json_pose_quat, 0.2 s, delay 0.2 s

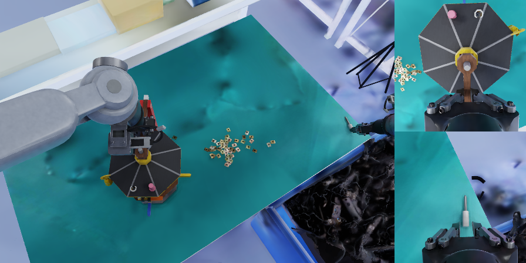R 552 -603 20, 40 2 -92, 5 -100 0, 23. L 511 116 235, 23 -3 -97, 10 99 0, 12. Camera 167 11 906, 45 -5 -89, -12 -99 0
{"right": {"position": [0.552, -0.603, 0.020], "rotation": [0.007, -0.979, -0.025, -0.203], "gripper": 0.023}, "left": {"position": [0.511, 0.116, 0.235], "rotation": [0.116, 0.050, 0.992, -0.008], "gripper": 0.012}}

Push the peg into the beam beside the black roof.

{"right": {"position": [0.556, -0.603, 0.012], "rotation": [0.007, -0.978, -0.029, -0.207], "gripper": 0.000}, "left": {"gripper": 0.000}}
